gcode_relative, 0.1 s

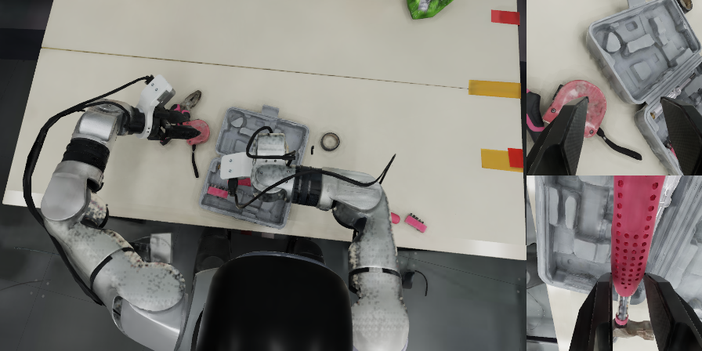R 231 18 70, -9 -2 -100, 99 11 -9, 21. L 321 197 93, 28 -69 -67, -61 -67 42, 50. Camera 96 16 755, 21 2 -98, 14 -99 1

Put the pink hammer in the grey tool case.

T1 G91 G1 X-0.1 Y3.4 Z-0.2 A0.1 B-0.1 C-1.4 S0.0
T2 G91 G1 X0.9 Y0.4 Z0.2 A-1.0 B-0.1 C0.6 S50.5
